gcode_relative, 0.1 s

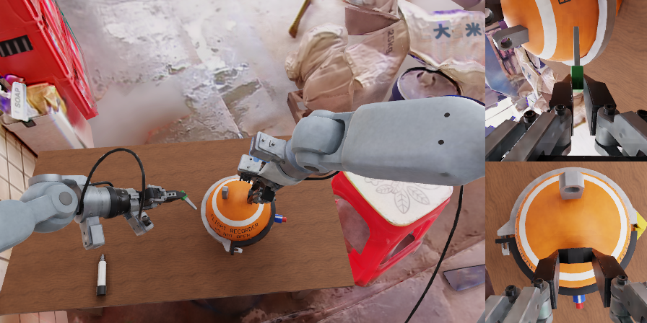R 424 -14 651, 10 36 -93, 96 -28 0, 29. L 447 159 630, 30 -75 -60, 4 63 -77, 10. Camera 103 31 1381, 50 -4 -87, -8 -100 0

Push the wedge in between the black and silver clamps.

T1 G91 G1 X0.0 Y0.0 Z0.0 A0.0 B0.0 C0.0 S0.0
T2 G91 G1 X-7.0 Y-0.7 Z0.0 A0.6 B-2.5 C-3.3 S0.0
